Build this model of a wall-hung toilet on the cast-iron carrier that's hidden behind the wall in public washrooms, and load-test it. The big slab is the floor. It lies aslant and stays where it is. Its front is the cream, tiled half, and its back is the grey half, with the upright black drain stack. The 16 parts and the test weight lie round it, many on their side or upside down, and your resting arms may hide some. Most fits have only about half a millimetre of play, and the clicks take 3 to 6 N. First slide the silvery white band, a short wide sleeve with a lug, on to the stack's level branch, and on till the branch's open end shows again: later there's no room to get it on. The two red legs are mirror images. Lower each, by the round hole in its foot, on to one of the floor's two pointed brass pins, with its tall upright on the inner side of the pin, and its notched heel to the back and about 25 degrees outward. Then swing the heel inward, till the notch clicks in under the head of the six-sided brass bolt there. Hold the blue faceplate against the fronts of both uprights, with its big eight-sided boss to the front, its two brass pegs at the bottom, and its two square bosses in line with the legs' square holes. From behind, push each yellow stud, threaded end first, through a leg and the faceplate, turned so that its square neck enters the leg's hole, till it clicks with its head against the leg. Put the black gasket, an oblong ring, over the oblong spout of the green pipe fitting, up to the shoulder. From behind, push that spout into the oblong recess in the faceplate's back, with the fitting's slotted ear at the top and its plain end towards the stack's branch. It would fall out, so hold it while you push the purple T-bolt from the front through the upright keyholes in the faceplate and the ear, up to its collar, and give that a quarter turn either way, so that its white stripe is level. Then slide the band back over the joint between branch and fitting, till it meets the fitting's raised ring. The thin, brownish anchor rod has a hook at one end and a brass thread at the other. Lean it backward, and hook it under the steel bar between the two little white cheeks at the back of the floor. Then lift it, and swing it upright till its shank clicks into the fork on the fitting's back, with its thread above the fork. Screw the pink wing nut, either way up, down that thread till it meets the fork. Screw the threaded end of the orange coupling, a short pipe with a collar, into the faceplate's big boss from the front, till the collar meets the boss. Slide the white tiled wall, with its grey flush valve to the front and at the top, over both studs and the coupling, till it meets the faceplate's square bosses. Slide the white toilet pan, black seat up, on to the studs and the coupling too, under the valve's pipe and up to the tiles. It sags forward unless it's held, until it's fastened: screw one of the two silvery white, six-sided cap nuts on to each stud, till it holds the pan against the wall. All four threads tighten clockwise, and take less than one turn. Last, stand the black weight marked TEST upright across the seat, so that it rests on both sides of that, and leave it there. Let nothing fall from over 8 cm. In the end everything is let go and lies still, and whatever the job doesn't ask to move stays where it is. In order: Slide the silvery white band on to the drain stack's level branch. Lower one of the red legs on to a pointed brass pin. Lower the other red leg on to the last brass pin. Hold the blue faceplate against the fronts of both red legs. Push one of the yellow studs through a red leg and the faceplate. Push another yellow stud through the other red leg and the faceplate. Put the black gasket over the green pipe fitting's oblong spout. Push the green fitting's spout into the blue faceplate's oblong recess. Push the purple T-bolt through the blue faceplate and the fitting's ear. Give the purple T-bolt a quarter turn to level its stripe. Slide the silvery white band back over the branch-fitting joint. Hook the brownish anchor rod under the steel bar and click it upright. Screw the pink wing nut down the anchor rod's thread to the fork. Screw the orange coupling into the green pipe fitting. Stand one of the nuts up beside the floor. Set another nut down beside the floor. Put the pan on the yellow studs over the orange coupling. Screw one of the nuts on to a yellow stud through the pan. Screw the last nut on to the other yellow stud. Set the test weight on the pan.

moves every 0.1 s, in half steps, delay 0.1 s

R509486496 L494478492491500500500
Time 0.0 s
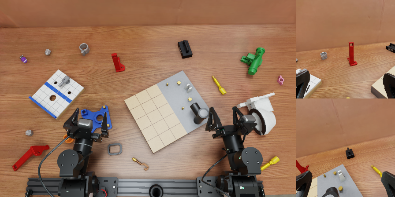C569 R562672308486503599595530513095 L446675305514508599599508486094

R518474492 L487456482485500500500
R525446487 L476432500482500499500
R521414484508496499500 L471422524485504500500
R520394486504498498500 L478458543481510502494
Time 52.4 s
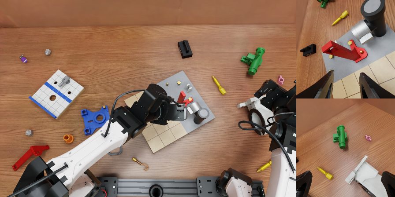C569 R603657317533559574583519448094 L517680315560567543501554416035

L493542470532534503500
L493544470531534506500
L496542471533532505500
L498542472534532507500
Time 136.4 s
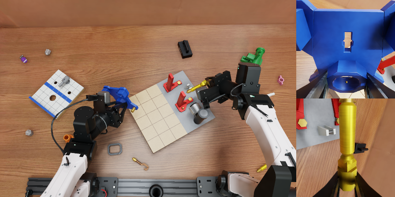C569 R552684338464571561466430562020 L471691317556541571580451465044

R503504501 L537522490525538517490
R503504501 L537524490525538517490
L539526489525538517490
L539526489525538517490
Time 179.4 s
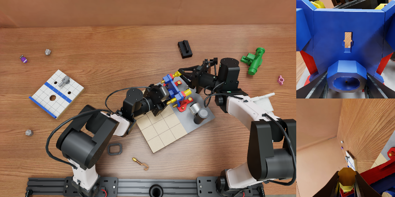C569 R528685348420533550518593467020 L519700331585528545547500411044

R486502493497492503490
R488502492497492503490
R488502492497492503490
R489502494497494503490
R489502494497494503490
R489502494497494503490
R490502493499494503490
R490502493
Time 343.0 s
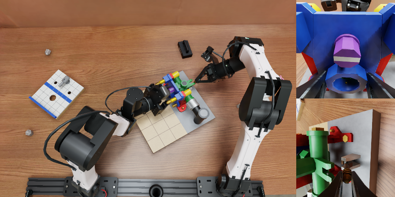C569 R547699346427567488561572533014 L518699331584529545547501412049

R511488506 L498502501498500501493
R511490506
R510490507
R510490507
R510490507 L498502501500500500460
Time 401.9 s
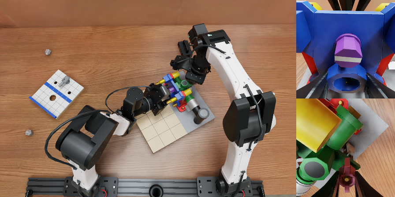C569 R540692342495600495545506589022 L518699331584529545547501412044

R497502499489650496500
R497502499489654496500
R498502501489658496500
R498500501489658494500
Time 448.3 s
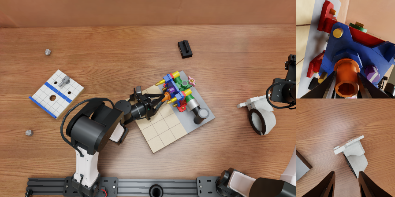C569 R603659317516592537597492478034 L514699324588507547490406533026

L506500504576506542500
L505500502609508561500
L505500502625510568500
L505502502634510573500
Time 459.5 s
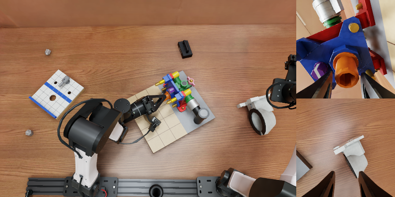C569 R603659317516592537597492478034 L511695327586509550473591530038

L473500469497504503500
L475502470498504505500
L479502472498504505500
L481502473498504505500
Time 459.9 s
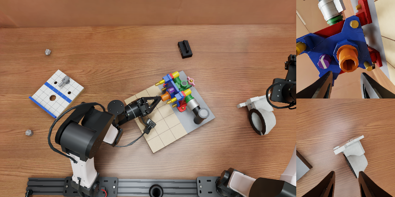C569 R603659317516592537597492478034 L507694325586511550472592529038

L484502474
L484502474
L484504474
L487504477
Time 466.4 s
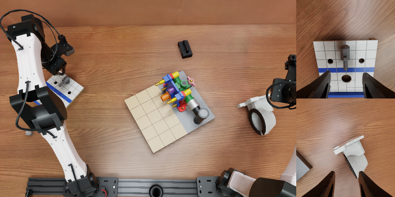C569 R603659317516592537597492478034 L405691353501600501578499437042

L494514511498496505500
L494514511498498505500
L494514511498498505500
L494514511498498505500
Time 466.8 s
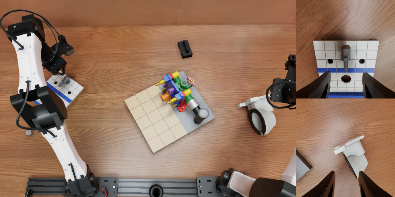C569 R603659317516592537597492478034 L405691353501600500579500438042

L494514507
L495510504
L497504503
hold
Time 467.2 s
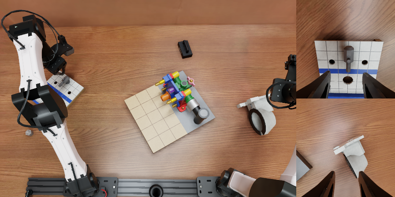C569 R603659317516592537597492478034 L404693354500600499580500439042

hold
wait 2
L504518500500500500506
L504536498498500501506
L508552490
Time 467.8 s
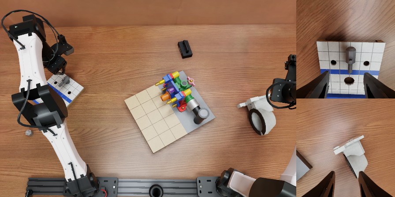C569 R603659317516592537597492478034 L403694355499600500580501440046

L510552484
L513544485
L511530486
L508514490
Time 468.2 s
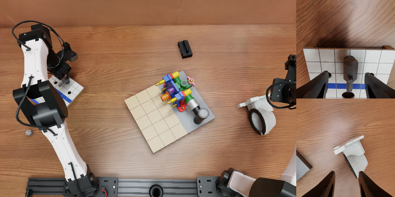C569 R603659317516592537597492478034 L404706354499600497580499440047

L507504492
L507498492
L507498492
L507496492
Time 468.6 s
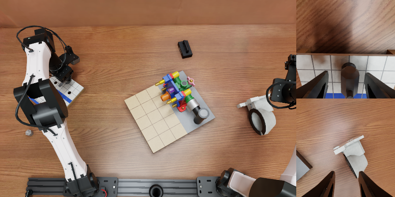C569 R603659317516592537597492478034 L404711354499600496580498440047

L506494495
L506496495
L506494493
L507492492500500500495
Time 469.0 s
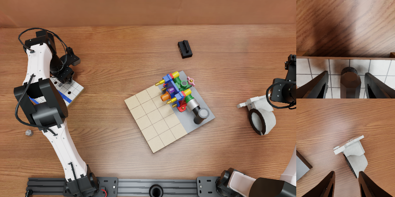C569 R603659317516592537597492478034 L404713354499600497580499440047

L507488492500500500495
L506486495
L505486496
L505486496
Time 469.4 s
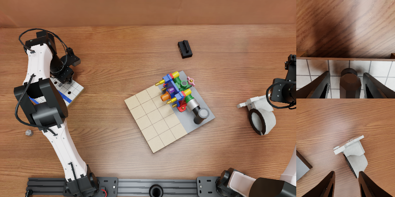C569 R603659317516592537597492478034 L404714354499600497580499440043

L505486498
L506486495503502501488
L505486496503502501488
L503486497503500501494
L498490501
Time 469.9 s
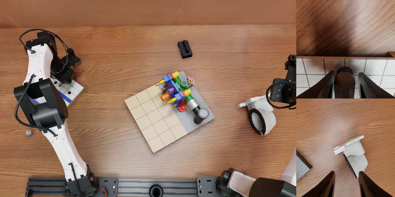C569 R603659317516592537597492478034 L405713353499600496580498440032

L498496501
hold
L500502500500500500486
L500502500500500500486
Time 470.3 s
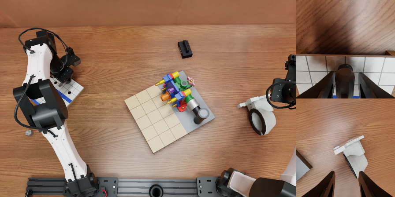C569 R603659317516592537597492478034 L405712353499600497580499440028

L500502500500500500494
hold
hold
hold
L500502500500500500480
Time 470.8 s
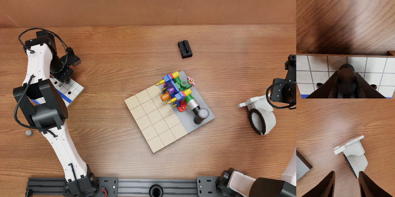C569 R603659317516592537597492478034 L404712353498600497580500440020

L499502498500500500480
L500502500500500500481
L500502500
hold
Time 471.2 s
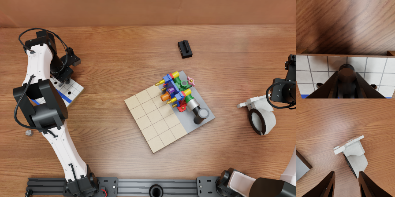C569 R603659317516592537597492478034 L405712353498600498580500440020

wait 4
L497478499502500495490
L497456497505500491490
L505428498516504482490
L513404501528508474490
L525380493540510467490
L539374480543512463490
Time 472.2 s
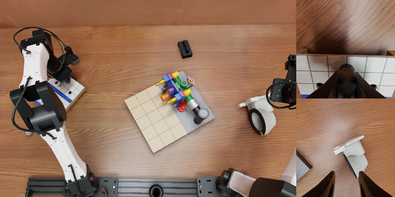C569 R603659317516592537597492478034 L407706351507600501579495439020

L561382470541514460490
L577392465542516457490
L591400459541516455490
L598402454543514454490
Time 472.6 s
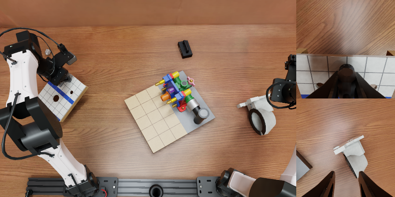C569 R603659317516592537597492478034 L415691344525595517575493434020

L595412457540514458490
L589424464535514462490
L584434468532512464490
L565448479524510471490
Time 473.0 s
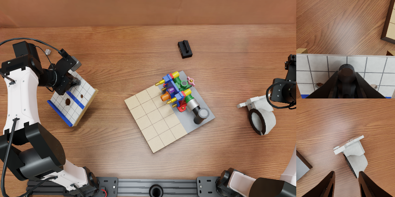C569 R603659317516592537597492478034 L428681335541586531570492429020

L568450476524510471490
L576448474527510468490
L589446464528512465490
L571448477522510470490
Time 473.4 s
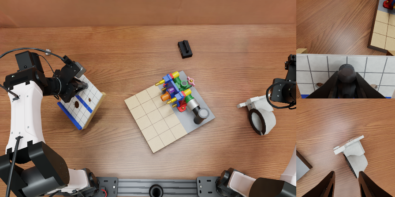C569 R603659317516592537597492478034 L437678330550578538567493426020

L573450476521510469490
L579454475522510466490
L593454462525510462490
L573456471518510468490
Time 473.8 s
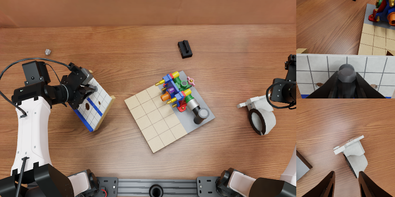C569 R603659317516592537597492478034 L447674325558569544564495423020

L574456469515510465490
L579464471518512463490
L584466467518512463490
L587464460515514460490
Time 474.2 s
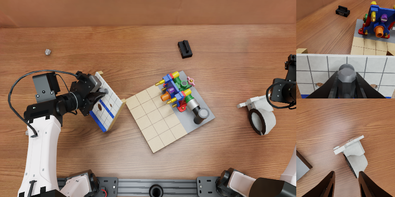C569 R603659317516592537597492478034 L457672322566557550561499421020

L588466462514514458490
L581474466509514461490
L570480466502512466490
L558486474499510470490
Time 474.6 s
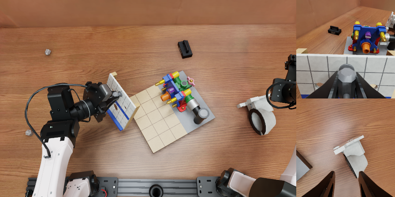C569 R603659317516592537597492478034 L470670318575540553557502418020

L554486478503510472490
L547488483502510475490
L544492485501510478490
L540492491503508481490
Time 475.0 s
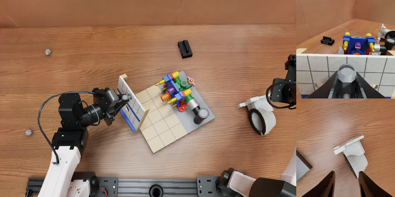C569 R603659317516592537597492478034 L478670316581528552554501416020

L537494494503506483490
L532498499502504484490
L529504502498504486490
L527508506499504487490
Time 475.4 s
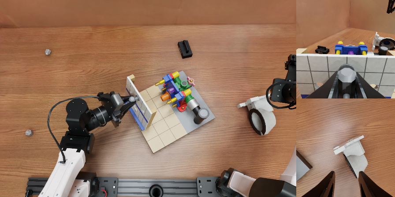C569 R603659317516592537597492478034 L484669314585517550551501414020

L526506510501502488490
L525506511501502488490
L523506512501502488490
L522506514502502490490
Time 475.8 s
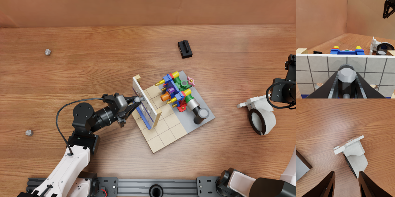C569 R603659317516592537597492478034 L489670314587510549549502413020

L520506515502502490490
L526508519501500493490
L530510522499500494490
L522508521
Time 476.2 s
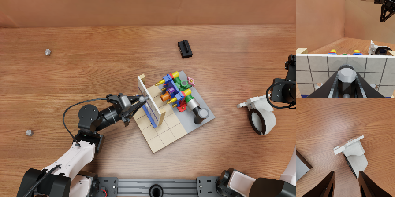C569 R603659317516592537597492478034 L493671315588504547547502412020

L519504522
L517496523
L519492522
L518488525505496498490
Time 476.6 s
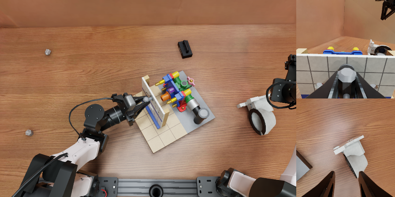C569 R603659317516592537597492478034 L496675316588505546546499411020

L519488527505498498490
L519490529
L519490529
L513490525
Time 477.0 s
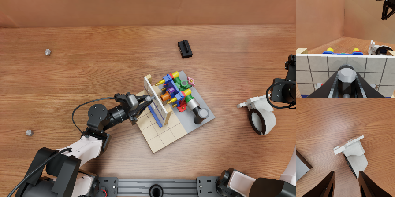C569 R603659317516592537597492478034 L498675317588504547547500412020

L510490522
L506490519
L506488519
L506490519
L506490519
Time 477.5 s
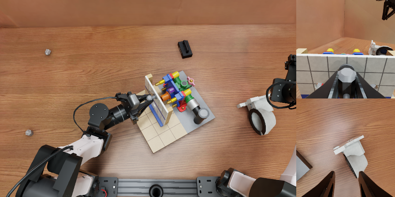C569 R603659317516592537597492478034 L499675318588504547547500412020

L505490515
L502490510
L502490505
L502490504
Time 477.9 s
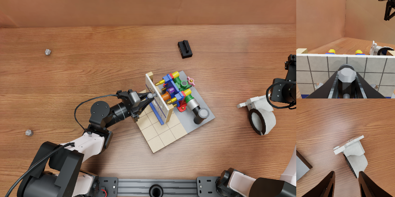C569 R603659317516592537597492478034 L499675320588504547547500412020

L501492502
L500494500
L502496499
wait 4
L505502502
L509504505
L510508507
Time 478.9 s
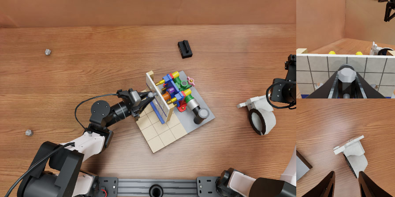C569 R603659317516592537597492478034 L500674320588503547547500412020

L510506508
L513504509
L510500508
L503500507
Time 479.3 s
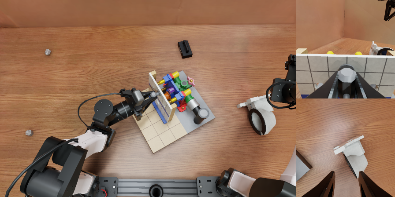C569 R603659317516592537597492478034 L502675321589503546546500411020

L499500507
L498502505
L499502503
hold
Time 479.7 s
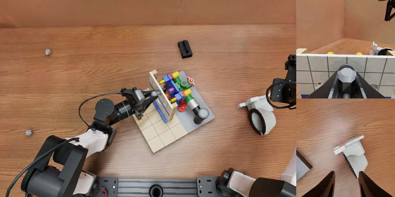C569 R603659317516592537597492478034 L503675322588503547547500412020

hold
hold
hold
hold
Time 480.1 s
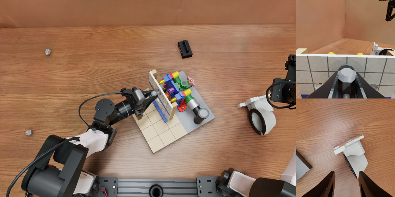C569 R603659317516592537597492478034 L503675322588503547547500412020

L501502502
L504504505
L505502506
L507500506
L507500506
L509500505
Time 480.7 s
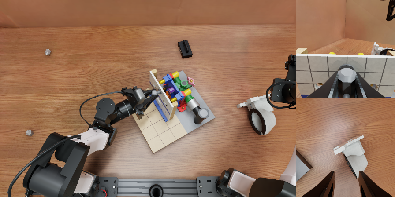C569 R603659317516592537597492478034 L503675323588503547547500412020

L509500505
L509500505
L507500506
L507500506
